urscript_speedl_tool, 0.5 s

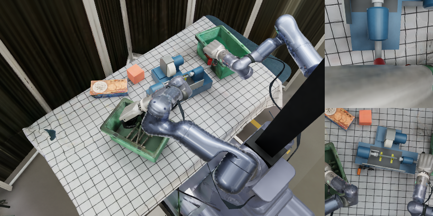R 259 920 864, -4 100 7, -48 -8 87, 35, tips -13 92 121, -28 121 144, -27 72 89, -41 85 76, -54 84 63. L -107 933 497, 24 97 -4, -95 24 18, 23, tips 1 99 112, 18 122 135, 22 85 85, 38 88 75, 62 88 84. Camera 1081, 0 85 53, 100 0 0

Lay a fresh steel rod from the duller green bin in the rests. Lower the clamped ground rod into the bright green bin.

speedl(in_tool([0.101, 0.000, -0.027, -0.08, 0.08, 0.01]), a=5) # right
rq_move(173) # right
set_thumb([0.000, 0.000, 0.000]) # right
set_index([0.000, 0.000, 0.000]) # right
set_middle([0.000, 0.000, 0.000]) # right
set_ring([0.000, 0.000, 0.000]) # right
set_little([0.000, 0.000, 0.000]) # right
speedl(in_tool([0.000, 0.000, 0.000, 0.00, 0.00, 0.00]), a=5) # left
rq_move(201) # left
set_thumb([0.000, 0.000, 0.000]) # left
set_index([0.000, 0.000, 0.000]) # left
set_middle([0.000, 0.000, 0.000]) # left
set_ring([0.000, 0.000, 0.000]) # left
set_little([0.000, 0.000, 0.000]) # left
